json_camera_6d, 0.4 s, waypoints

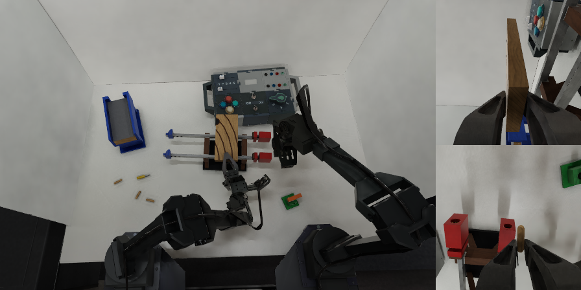R 194 28 901, 0 40 92, 10 91 -40, 6. L 28 40 910, -23 -89 39, 4 39 92, 16. Camera 1017, -1 -39 -92
{"right": {"position": [0.194, 0.028, 0.901], "rotation": [0.995, -0.088, 0.043, 0.098, 0.912, -0.398], "gripper": 0.006}, "left": {"position": [0.028, 0.040, 0.910], "rotation": [0.973, -0.225, 0.056, 0.038, 0.393, 0.919], "gripper": 0.016}}

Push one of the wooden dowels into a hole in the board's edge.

{"right": {"position": [0.152, 0.007, 0.884], "rotation": [1.000, -0.027, 0.011, 0.029, 0.919, -0.393], "gripper": 0.000}, "left": {"position": [0.067, 0.050, 0.917], "rotation": [0.974, -0.217, 0.071, 0.019, 0.386, 0.922], "gripper": 0.000}}
